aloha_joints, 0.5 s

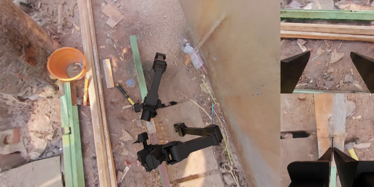R joints 60 130 130 -86 0 -26, 226 84 143, 5 7 -100, 100 -6 4, 3. L joints 1 70 74 -43 0 1, 355 317 280, 76 1 -64, 1 -100 -1, 86. Camera 285 110 957, -4 -17 -98, -97 25 0
[0.016, 1.227, 1.283, -0.759, 0.000, 0.012, 1.00, 1.053, 2.274, 2.278, -1.494, 0.005, -0.459, 0.03]

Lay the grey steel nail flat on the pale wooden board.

[0.016, 1.227, 1.283, -0.759, 0.000, 0.012, 1.00, 1.052, 2.301, 2.286, -1.500, 0.001, -0.461, 0.00]
